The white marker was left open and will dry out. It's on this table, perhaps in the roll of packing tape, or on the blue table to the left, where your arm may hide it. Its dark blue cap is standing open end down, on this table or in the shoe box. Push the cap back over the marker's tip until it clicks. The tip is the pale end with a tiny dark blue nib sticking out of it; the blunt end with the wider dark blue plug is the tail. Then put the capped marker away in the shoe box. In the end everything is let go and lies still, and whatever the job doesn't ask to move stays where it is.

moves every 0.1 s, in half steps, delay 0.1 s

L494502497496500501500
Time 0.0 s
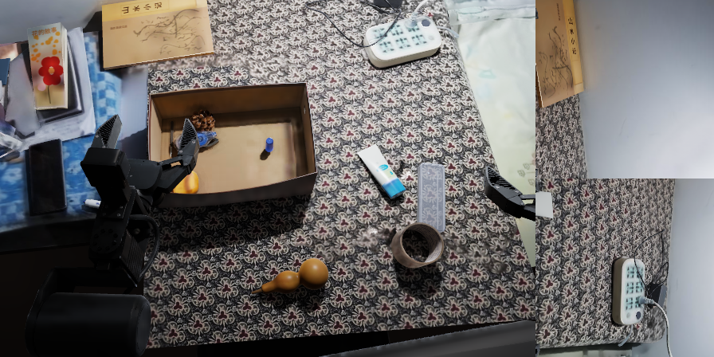C573 R597651313472557578594500534108e602640189 L458650331507524597600499493108e454645185

L489502494492502501500
L471500488486504502495e446490513
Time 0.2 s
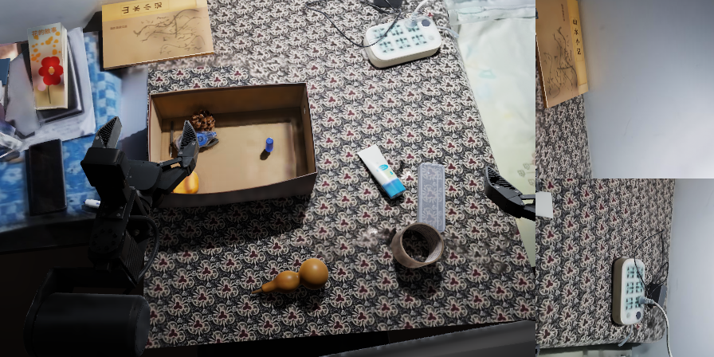C573 R597651313472557578594500534108e602640189 L457651330508527596600499492108e452645185

L456500484479504505495e433488521
L438502479472504510490
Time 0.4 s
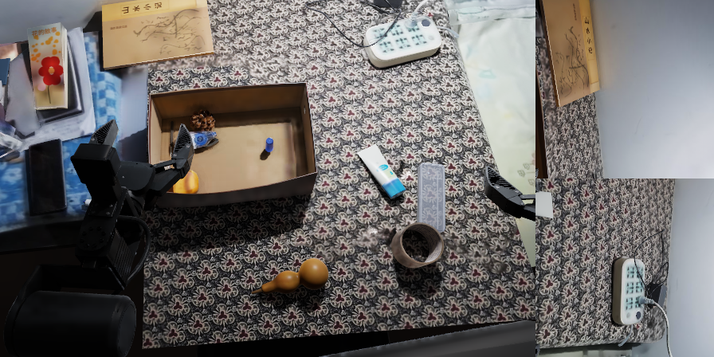C573 R597651313472557578594500534108e602640189 L453653328509536593600499491105e447644187

L437500477469506508492
L432496479466506510489
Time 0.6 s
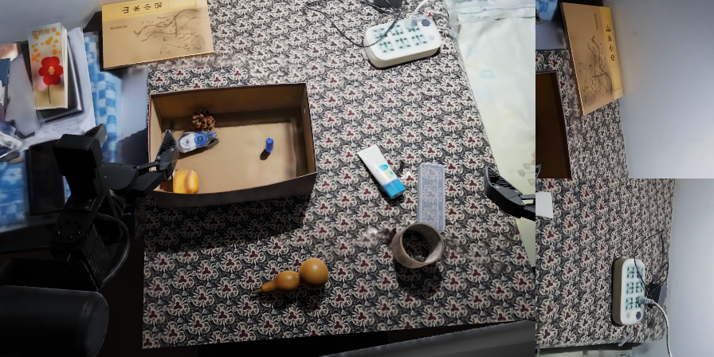C573 R597651313472557578594500534108e602640189 L449654325510544589599500489101e442643190

L430494480468506510493
L430494480469506508490
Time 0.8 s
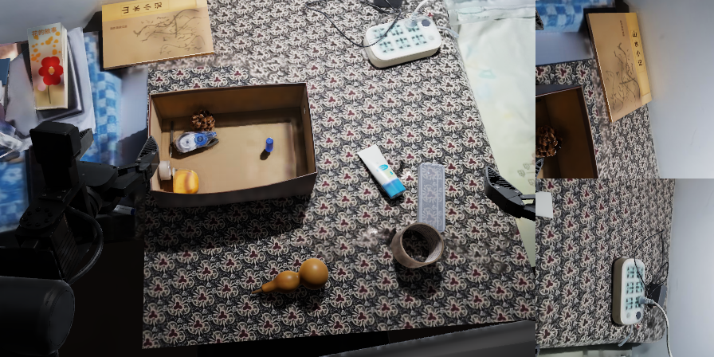C573 R597651313472557578594500534108e602640189 L442655322511559580599502485094e434641198

L428500478467504508493
L430500480467504508490
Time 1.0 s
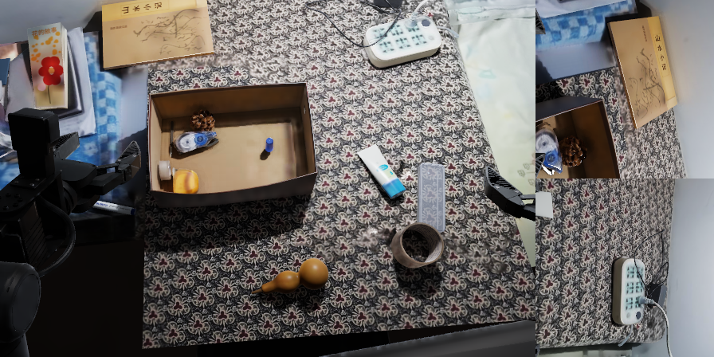C573 R597651313472557578594500534108e602640189 L437656319512566574599501483090e428638203

L420504477464504509493
L417506472462504511490e383368530
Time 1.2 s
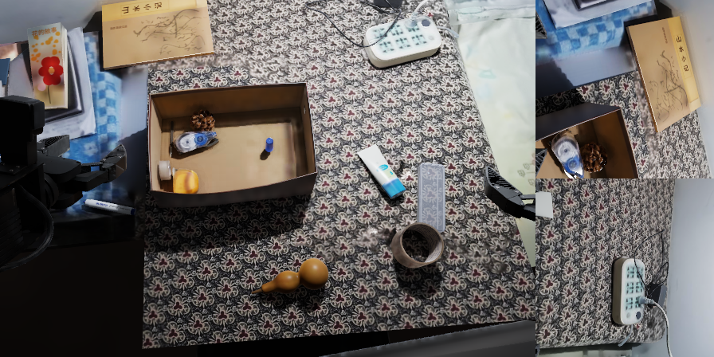C573 R597651313472557578594500534108e602640189 L430657316512577563598501480083e413626209

L419508473464504511493
L433512475467506508490
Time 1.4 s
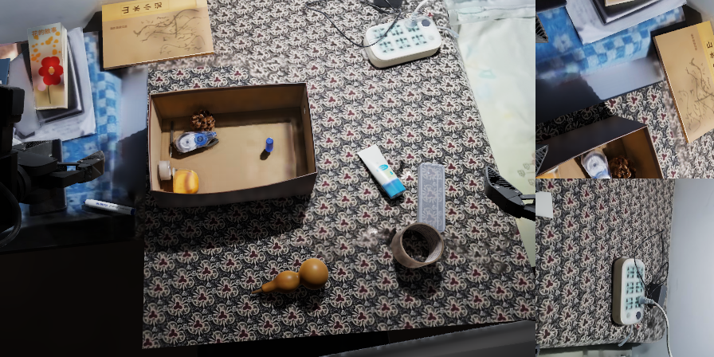C573 R597651313472557578594500534108e602640189 L424657314510583555598502479080e405617211

L448508479471506506493e454404528
L458504484477504507495e466416524
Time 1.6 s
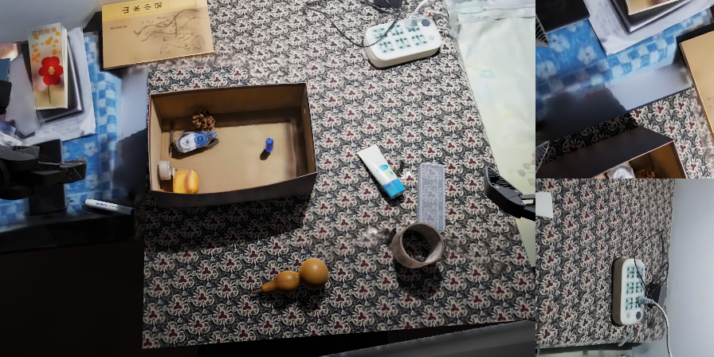C573 R597651313472557578594500534108e602640189 L418659311510589545597501476074e400607214

L475502491487502504500
L483502494490502501500
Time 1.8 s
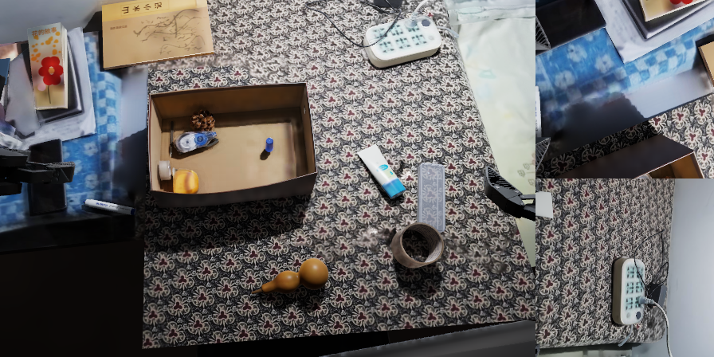C573 R597651313472557578594500534108e602640189 L414659309508592537597502475071e397599217

L483504492490502501500
L479502493490500503500e490458511
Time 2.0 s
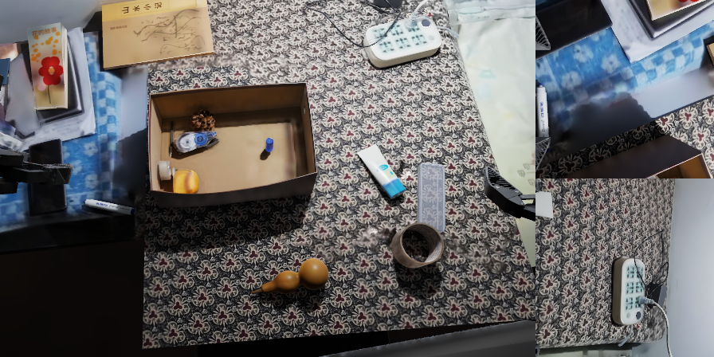C573 R597651313472557578594500534108e602640189 L412660309508594534597501474071e396596218

L485502494492502503500e490458511
L480500495494502503500
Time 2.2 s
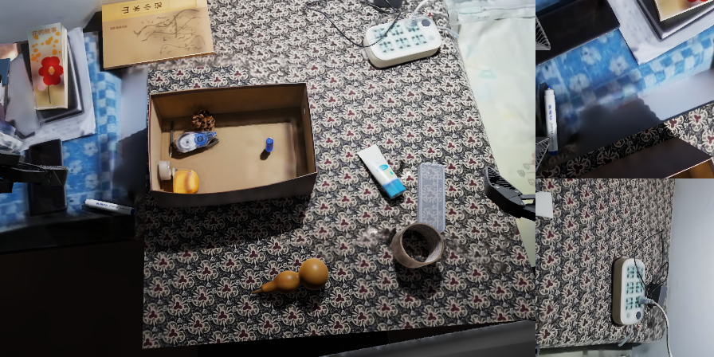C573 R597651313472557578594500534108e602640189 L410660308508595531596501474071e395593219

L488500496494500501500
L488500496494500501495
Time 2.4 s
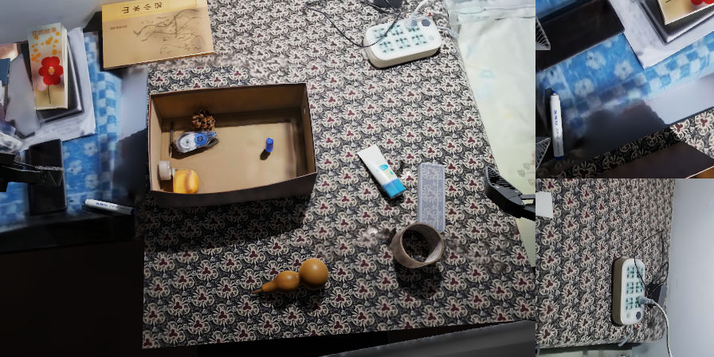C573 R597651313472557578594500534108e602640189 L409660307508595529596501473071e395592219

L490500497494502501495e496478512
L492500497e495472507
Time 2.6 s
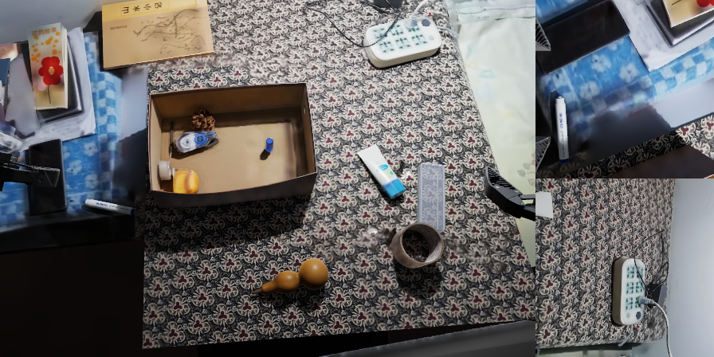C573 R597651313472557578594500534108e602640189 L408661306507596526596500473068e395590221

L492498499
hold
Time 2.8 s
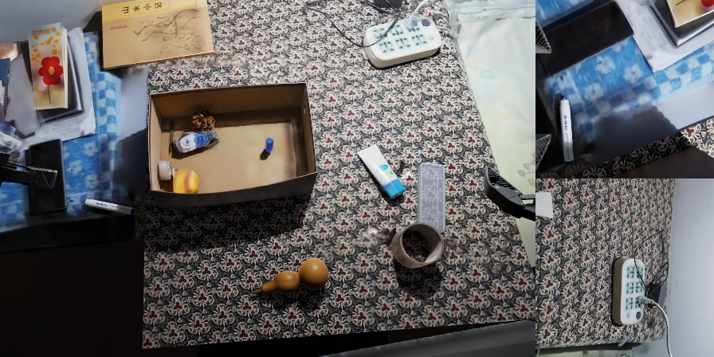C573 R597651313472557578594500534108e602640189 L407661306507596525596501473067e394589221

hold
hold
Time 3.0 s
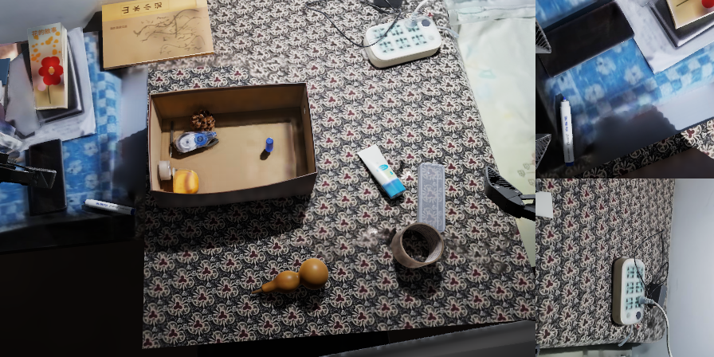C573 R597651313472557578594500534108e602640189 L407661306507596525596500473067e394589221

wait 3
R496502501 L502500500498498500500
R492504503498496498500 L502502500498496500500
R473508506497490495486 L504508501498488500500
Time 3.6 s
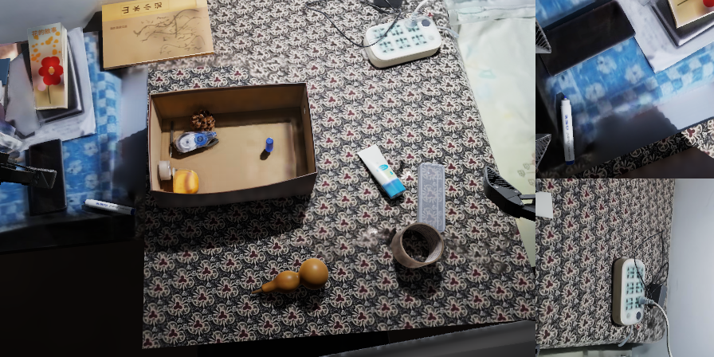C573 R597651313472557577594500534108e603640189 L408661306507597525596500473067e395589221

R460510511497486494486 L504512499496482499500e503502508
R437514516495478491475 L509522495495472495495e503502510
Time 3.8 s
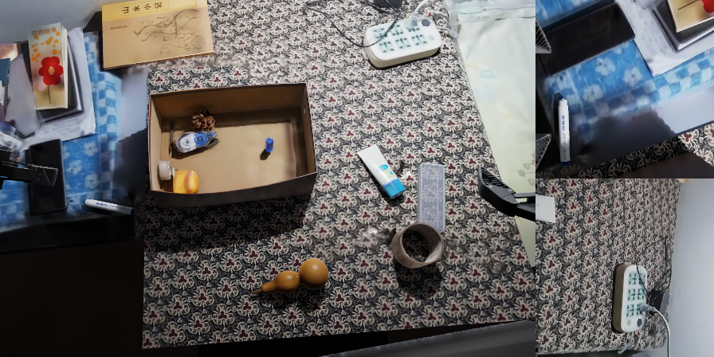C573 R594652314470558576593499538104e605640191 L408661306506597525598500478067e395590222

R423516520491474489481e563490557 L506524499494464497495
R410514524492470487481e568488582 L507530495492460497494
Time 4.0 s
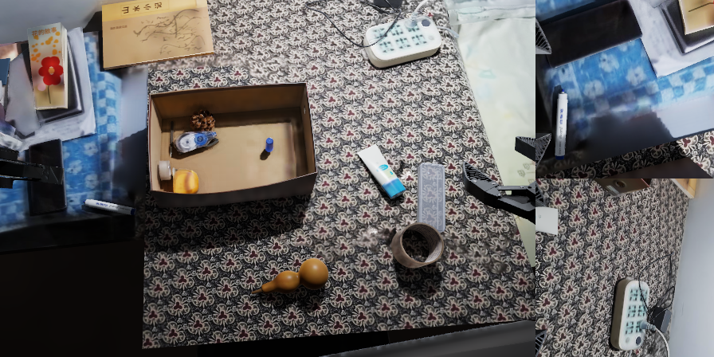C573 R585655315465562570588497547085e611639197 L409663307504597525600498492063e395590223

R404510525492466485488 L513536492491460495500
R399510527492466485488 L512536489490460497495
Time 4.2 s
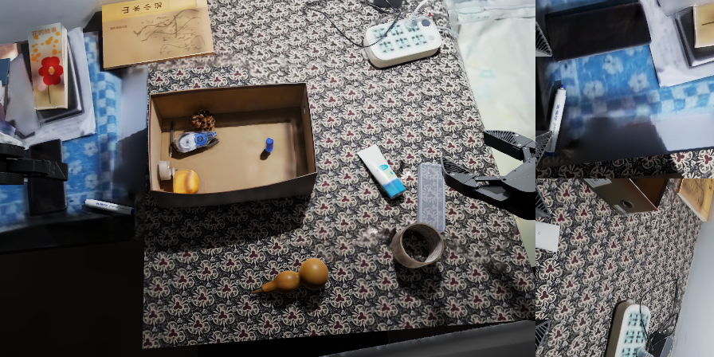C573 R578656317462565566584494554079e616638203 L411665307503597523600496503061e395591223

R401506529492466485492 L512536489490460497500
R401504529492466487490 L514536488490462497494
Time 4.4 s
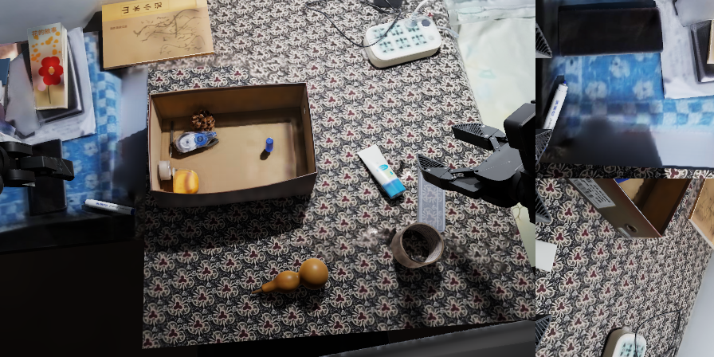C573 R566658320457571557575492566071e620637218 L412669307500598521597495522058e395592222

R403502529494468485493 L514534488490462497500
R401504529494468485491 L516534488490460497495
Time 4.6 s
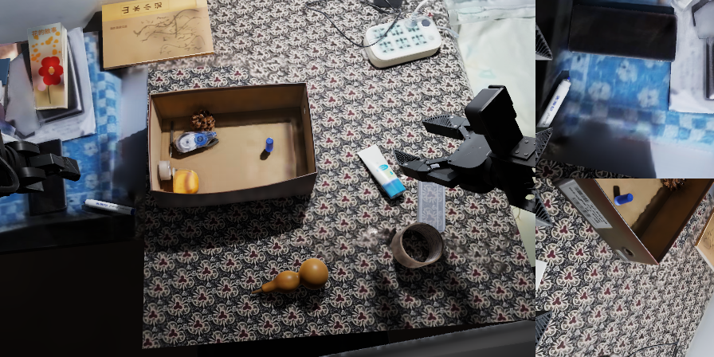C573 R557659322455574550567491574066e621634230 L413672306499598519593494536055e395593221

R401504529494466485493 L518534488490460497500
R403504529492466485490 L520534489491462495495
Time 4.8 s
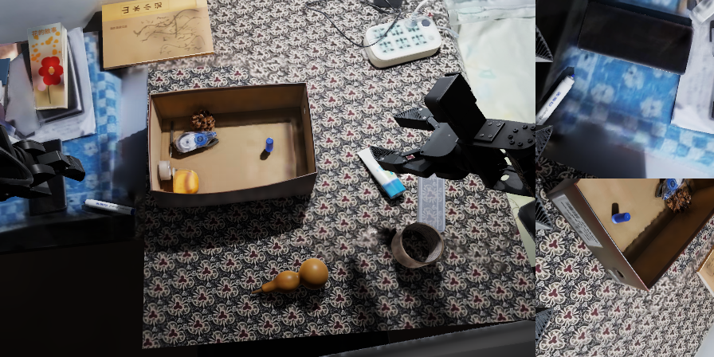C573 R546660324453578542557490582062e620631242 L414675306497599516586494550052e396594220

R405504529492468485493 L522534489491462495500
R407504530492468485491 L520534489491460495494
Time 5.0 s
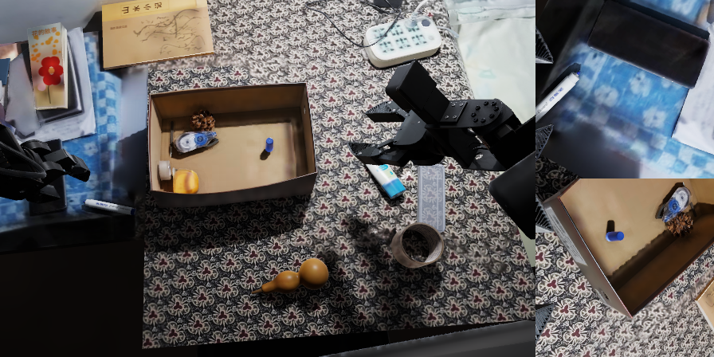C573 R539661326453581536549491586058e618628251 L415677306497599514580494559050e396595220

R405508529494466485493 L522534489491462495500
R415518529494468485492 L520534487489462494495
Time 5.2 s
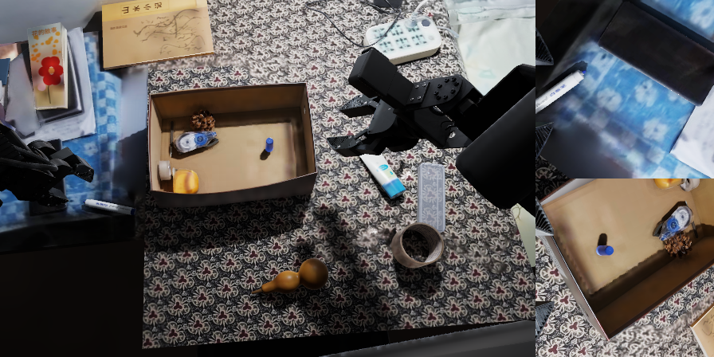C573 R528662329454585526536491593052e612621264 L416681306496599511568494573047e397598220

R424530524492468485494 L524534489489460494500e509518509
R441548518492468485495 L524534489491460495495e509518511
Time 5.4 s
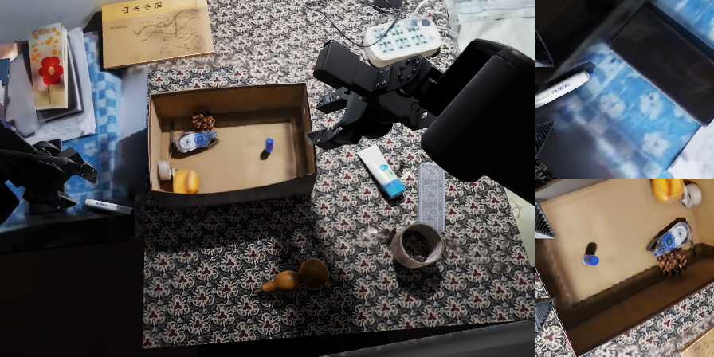C573 R521664331455587520527493596049e609617270 L417683305497600509559495581045e397599220

R453562518494468485500 L521530491491462495500
R466574513492470485500 L521528491491464495495
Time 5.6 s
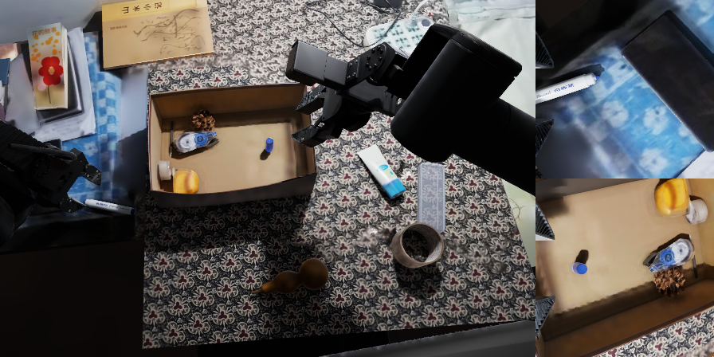C573 R515669332457589512515494599046e604613275 L419686305497600506546496589042e398601221

R472578510492472485500 L524528489491466495500
R483568508494478487500 L522524489493472495500
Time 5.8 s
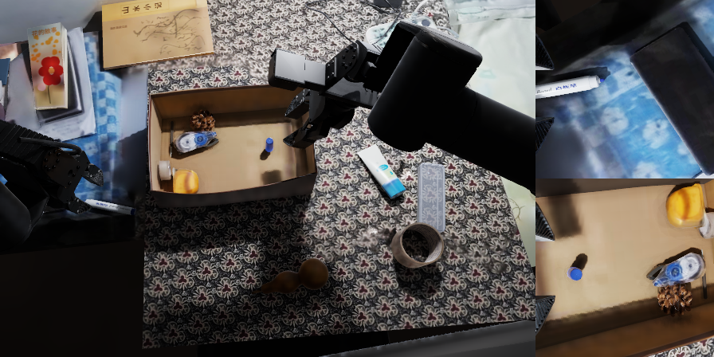C573 R511679333461592503502497600046e598611279 L420689305497600504531498595039e400604222

R489556505495484489500 L519520491493478495500
R493534505499490494500 L515512492493488495500e503500510
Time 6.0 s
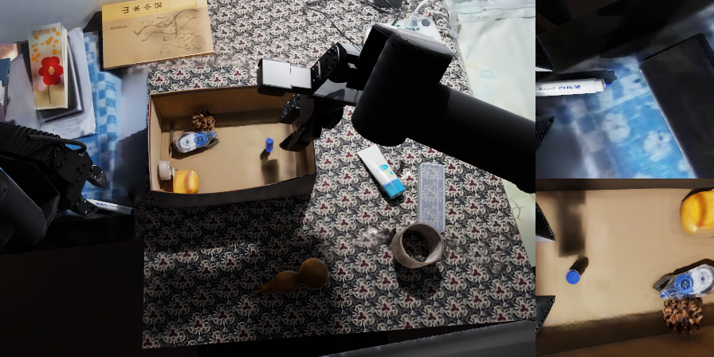C573 R510683334464593500497499600046e595610280 L421691304498600502524498597039e400606222

R496518501499494496500 L511508493495494495500e499492510
R498506502 L503500496
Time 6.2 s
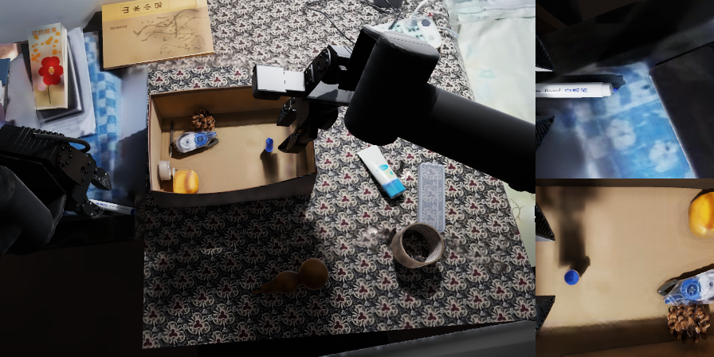C573 R510687334466594498494500600046e593610281 L422692304499600501520499598039e401606223

L505500497
L506500497
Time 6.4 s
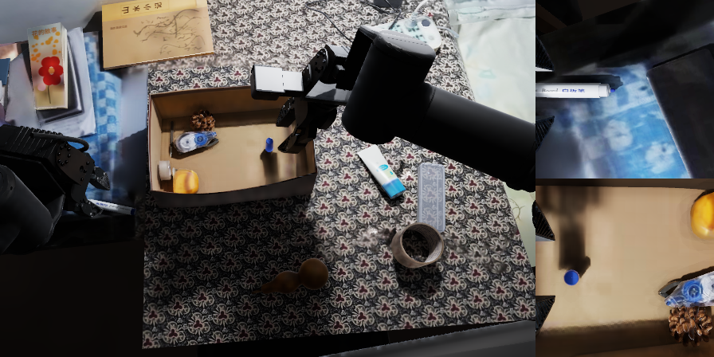C573 R509687334466594498493500600046e592610281 L422692304499600501520499598039e401605224

L506500497
L506500497
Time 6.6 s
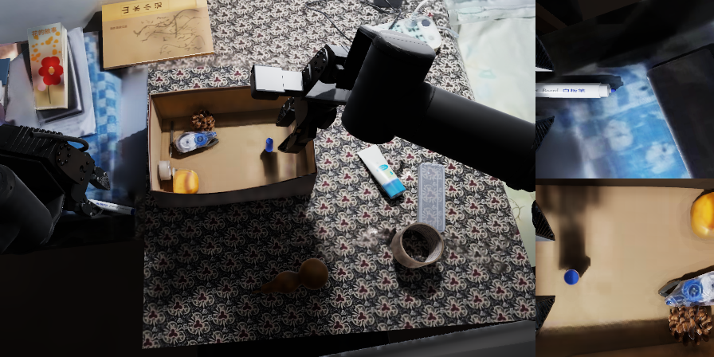C573 R509687334466594498493500600046e592610281 L423692303500600500520500598039e401606224

L504500499
hold
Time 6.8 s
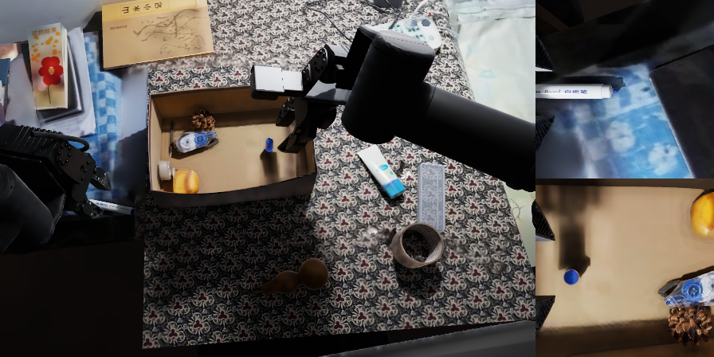C573 R509687334466594498493500600046e592610281 L423692303500600500520500598039e401606224

hold
hold
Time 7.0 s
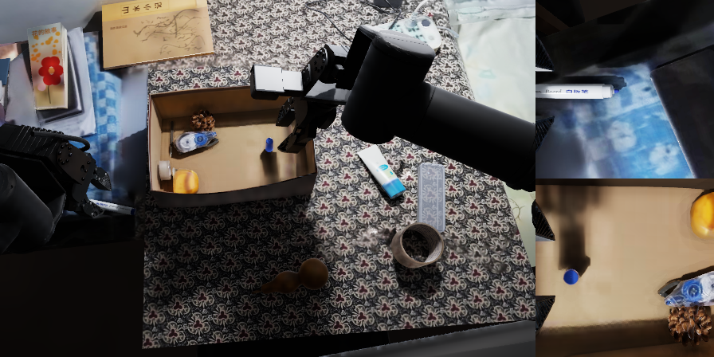C573 R509687334466594498493500600046e592610281 L423692303500600500520500598039e401606224

R494510499 L498512500
R488518500 L498522500
R480530499 L496538501
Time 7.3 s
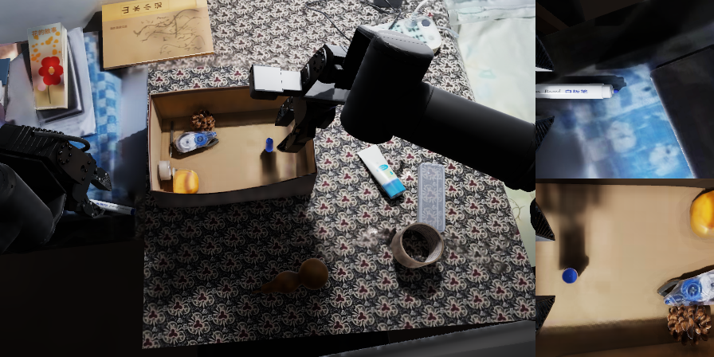C573 R509688334466594498493500600046e591610281 L423693304500600500520500598039e401606224

R478536499 L496544499
R484530498 L497534495
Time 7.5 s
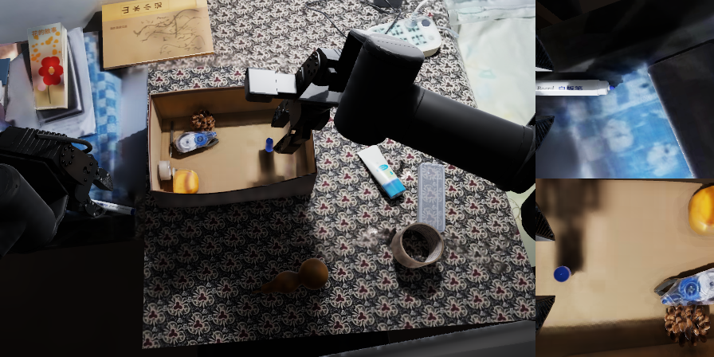C573 R506691335466594498493500600046e588611281 L422698304500600500520500598039e402608225

R490526497 L499528496
R492524499 L498528500
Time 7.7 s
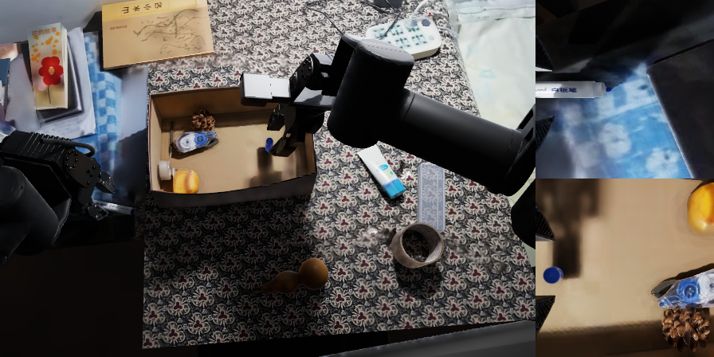C573 R505693335466594498493500600046e586612280 L422700304500600500520500598039e403609225

R490522497 L501528496e503500508
R492518497 L499520496e499496506
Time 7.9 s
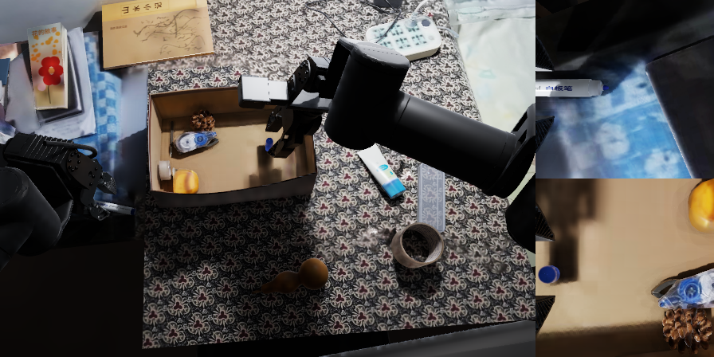C573 R504696335466594498493500600046e585613280 L423703304501600500520500598039e403609226

R496514497 L496512499
R496514497 L496512501
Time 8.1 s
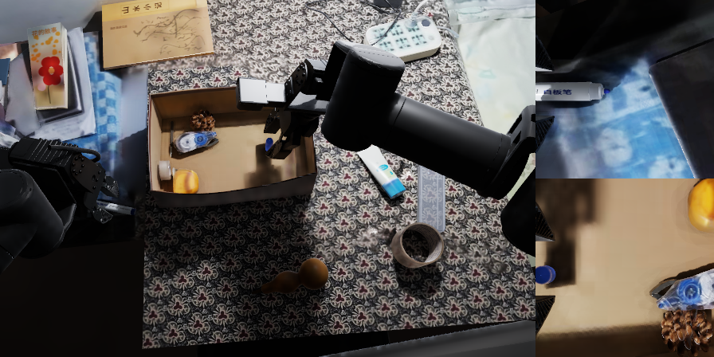C573 R503696334466594498493500600046e584613280 L422704303500600499520501598039e403609226

R496514499 L500514502
R496514497 L500514500
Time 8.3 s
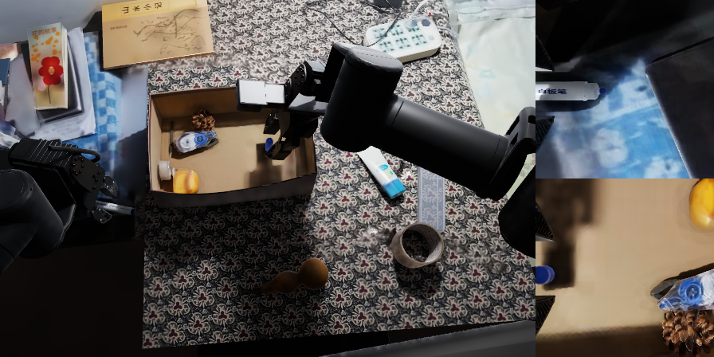C573 R503698334466594498493500600046e583614280 L422706304500600499520501598039e404610226

R498514498 L500512500
R498512498 L500510500
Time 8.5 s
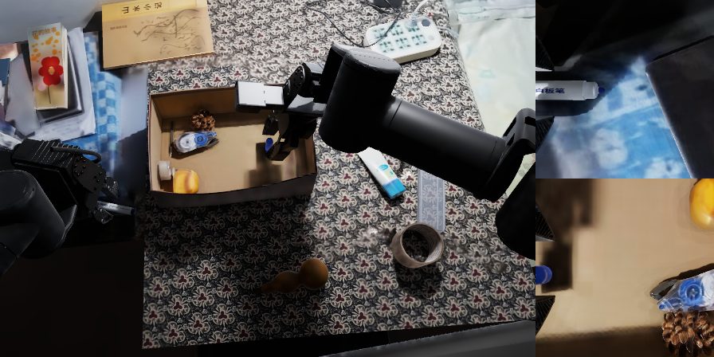C573 R503699334466594498493500600046e583614279 L422707304500600499520500598039e404610227

R498508498500500500460 L500506500500500500462
R500504500500500500460 L500504500500500500462
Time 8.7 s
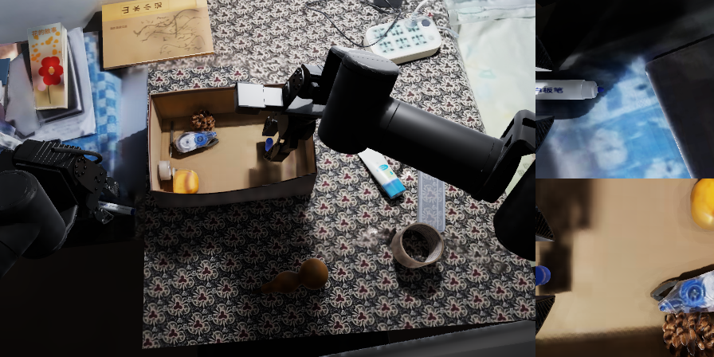C573 R502699334466594498493500600037e582615279 L422707304500600500520500598028e404611227

R500502500500500500464 L498504498500500500472
R500502498500500500483 L501504496500500500486
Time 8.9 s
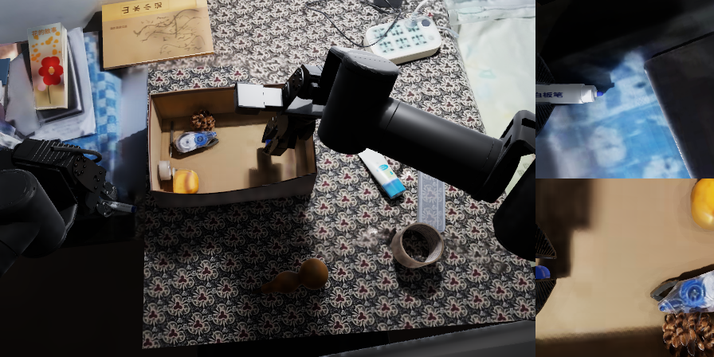C573 R502700334466594498493500600017e582615279 L422707304500600500520500598015e404611227

R500502498500500500484 L501504496500500500486
R500502500500500500484 L501504496500500500486
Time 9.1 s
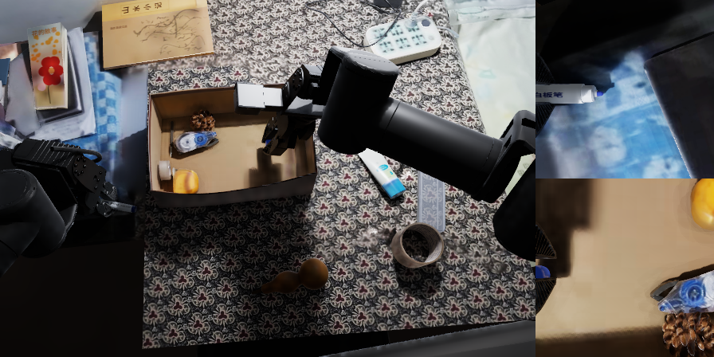C573 R502700334466594498493500600017e582615279 L422707304500600500520500598015e404610227

R500502500500500500484 L501506496
L501504496
L501504496
L501504496
L501504496
L501504496
L501504496
L501504496
L501504496
R502496498 L501500496
R504492499 L501494496
R508474501 L501476496500506502490
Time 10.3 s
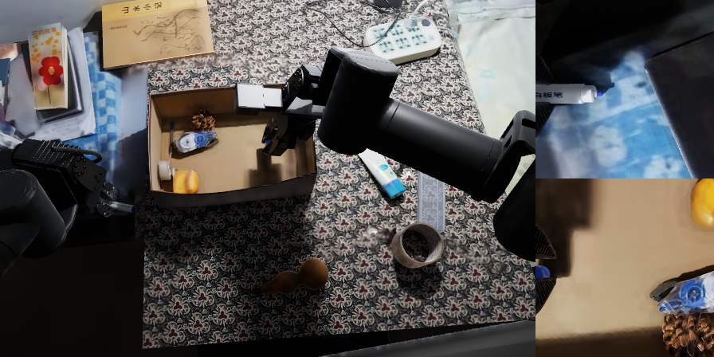C573 R502699334466594498493500600017e583615279 L422706304500600500520500598015e404610226

R514458504 L498458498499512504490
R519434507 L500434502501524508490
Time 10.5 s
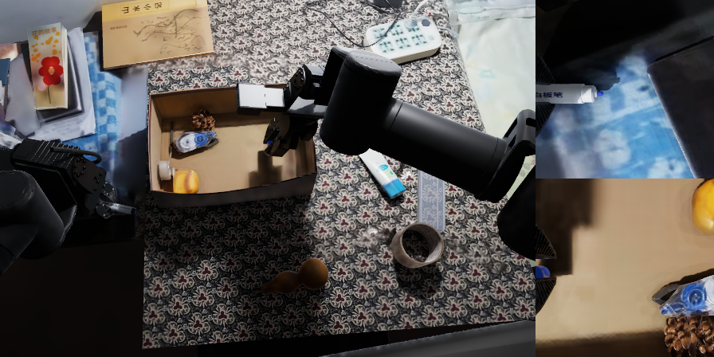C573 R503697334467594497493500600017e584614279 L422704303500600499522501597015e403609226

R524422505 L501418506501532510490
R524414505501504504490 L505406507500544512490
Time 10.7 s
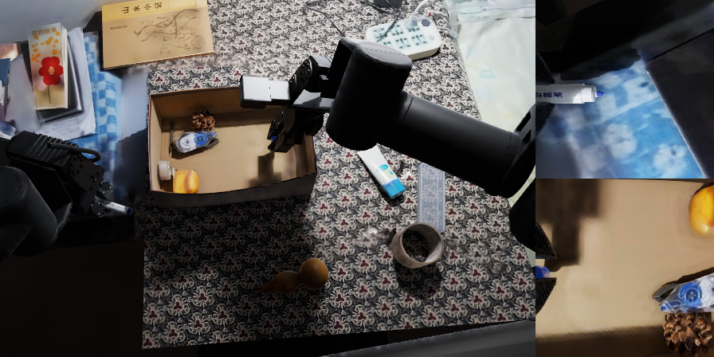C573 R506689334467594497493500600017e588611281 L423696303496600498535503594015e401605226

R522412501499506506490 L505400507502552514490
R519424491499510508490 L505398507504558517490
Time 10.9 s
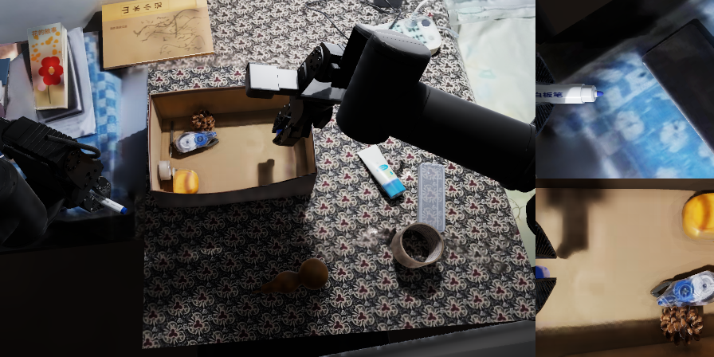C573 R509681333465594497495501600017e593609281 L423686303491600500551505586015e399601226

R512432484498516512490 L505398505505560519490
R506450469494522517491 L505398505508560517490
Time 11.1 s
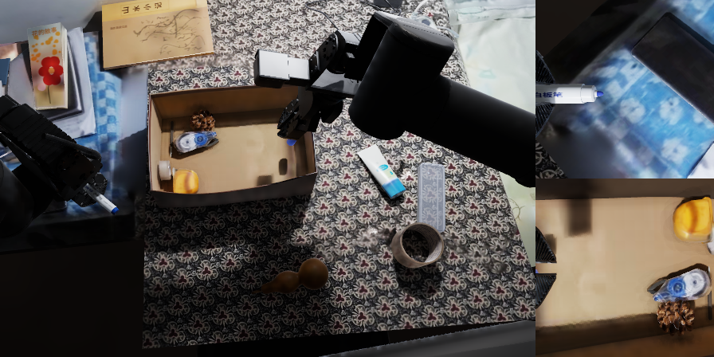C573 R510675332462592499500501600000e596609280 L424676303485599503568508573015e398597225

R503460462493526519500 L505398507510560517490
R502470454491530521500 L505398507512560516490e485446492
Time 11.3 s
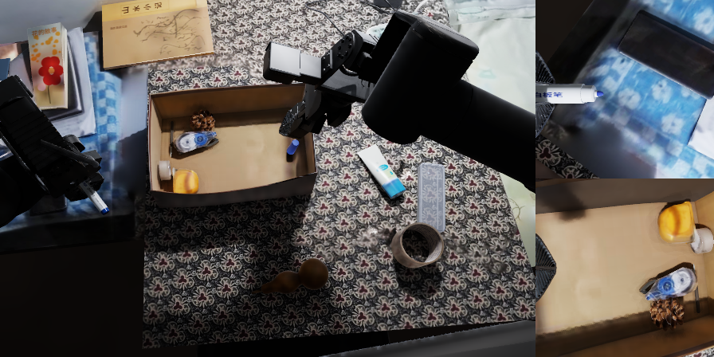C573 R510672329457590500507503600000e599611278 L425669303481598508579510560015e396594225

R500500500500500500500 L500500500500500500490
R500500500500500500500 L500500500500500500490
